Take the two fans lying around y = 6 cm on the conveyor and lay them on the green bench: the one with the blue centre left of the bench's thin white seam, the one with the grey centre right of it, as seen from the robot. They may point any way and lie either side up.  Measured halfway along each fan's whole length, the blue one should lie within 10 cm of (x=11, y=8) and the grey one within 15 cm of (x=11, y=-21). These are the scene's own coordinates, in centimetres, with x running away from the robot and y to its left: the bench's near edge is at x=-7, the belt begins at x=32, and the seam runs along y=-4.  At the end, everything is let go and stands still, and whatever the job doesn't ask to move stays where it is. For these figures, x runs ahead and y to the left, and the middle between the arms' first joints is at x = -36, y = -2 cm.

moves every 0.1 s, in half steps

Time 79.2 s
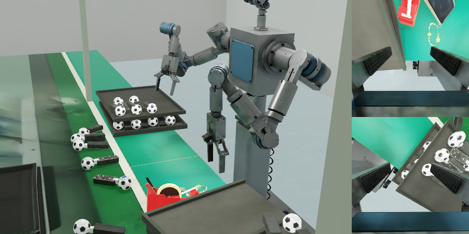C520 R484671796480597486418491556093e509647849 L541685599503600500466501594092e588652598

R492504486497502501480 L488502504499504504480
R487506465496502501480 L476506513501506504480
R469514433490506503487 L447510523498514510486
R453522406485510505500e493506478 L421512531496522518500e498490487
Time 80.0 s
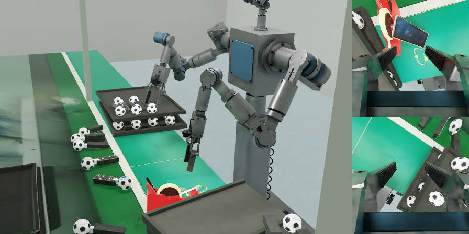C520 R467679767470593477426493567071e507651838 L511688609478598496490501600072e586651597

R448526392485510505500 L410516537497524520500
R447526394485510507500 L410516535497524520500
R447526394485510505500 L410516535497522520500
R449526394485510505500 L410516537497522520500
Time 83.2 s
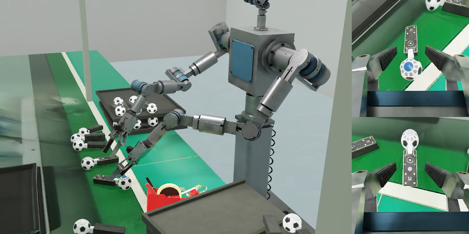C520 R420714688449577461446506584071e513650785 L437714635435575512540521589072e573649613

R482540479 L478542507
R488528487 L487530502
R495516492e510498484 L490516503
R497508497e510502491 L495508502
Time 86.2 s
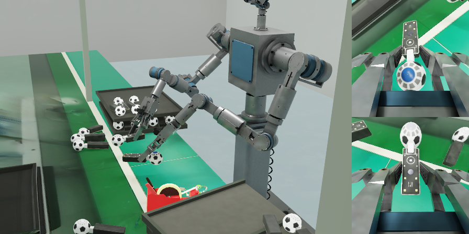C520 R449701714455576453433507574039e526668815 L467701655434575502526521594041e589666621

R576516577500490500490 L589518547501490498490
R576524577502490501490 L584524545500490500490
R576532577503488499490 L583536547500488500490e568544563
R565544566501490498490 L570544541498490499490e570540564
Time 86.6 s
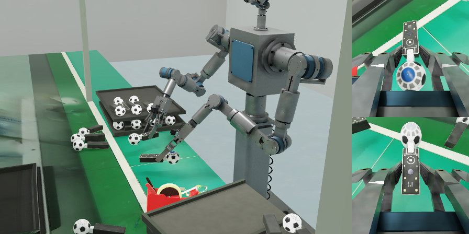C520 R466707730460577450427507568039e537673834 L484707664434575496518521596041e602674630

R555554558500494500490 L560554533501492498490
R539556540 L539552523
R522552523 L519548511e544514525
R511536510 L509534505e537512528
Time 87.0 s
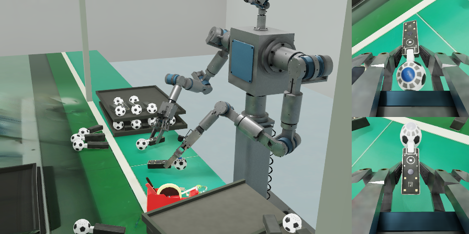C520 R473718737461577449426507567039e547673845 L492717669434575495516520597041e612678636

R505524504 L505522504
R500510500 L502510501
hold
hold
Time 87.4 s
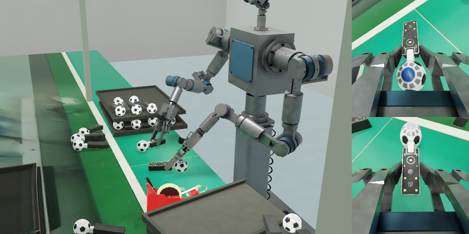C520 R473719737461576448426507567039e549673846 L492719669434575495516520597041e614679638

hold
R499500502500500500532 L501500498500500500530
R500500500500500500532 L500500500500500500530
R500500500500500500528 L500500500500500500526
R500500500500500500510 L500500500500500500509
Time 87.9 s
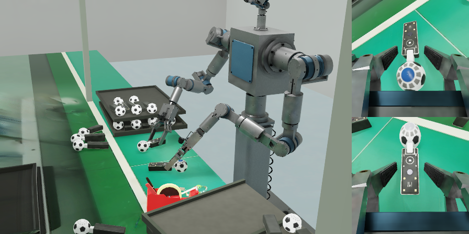C520 R473719737461576448426507567068e549673846 L492718669434575495516520597068e614679638

hold
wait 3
R502488505 L504486499
R505474508 L511474500
R511446517 L521446501
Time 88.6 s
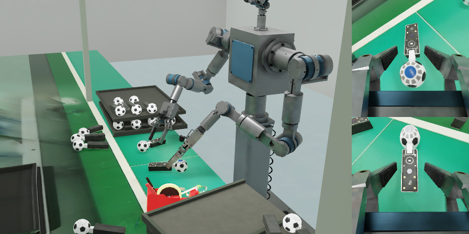C520 R474715739461576449426507567069e548673846 L493714669434575495515520597068e613679639

R518422521 L528422504e497500531
R512430519 L523430502e496500535
R508446514 L516446504
R505464508 L510464502
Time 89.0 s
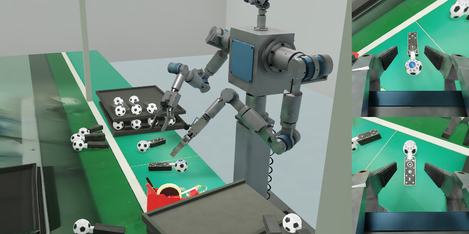C520 R477702742461576449426507567069e544671847 L498701669434575495515520597068e612678644

R501476503 L506480502
R502490501 L502490501
R500498500
hold
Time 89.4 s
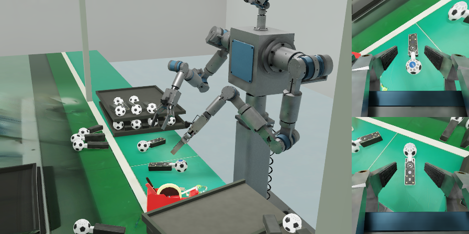C520 R477700742461576449426506567069e543671847 L499699669434575495515520597068e611678644

hold
hold
hold
hold
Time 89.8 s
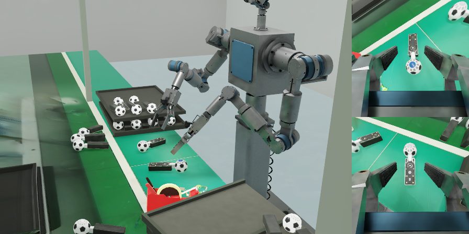C520 R477700742461576449426507567069e543671847 L499699669434575495515520597068e611678644

hold
hold
hold
hold
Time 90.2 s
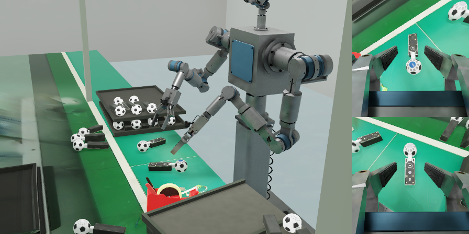C520 R477700742461576449426507567069e543671847 L499699669434575495515520597068e611678644

hold
hold
hold
hold
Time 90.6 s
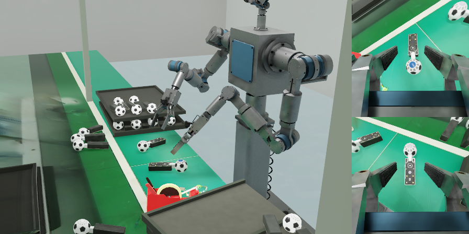C520 R477700742461576449426507567069e543671847 L499699669434575495515520597068e611678644

done
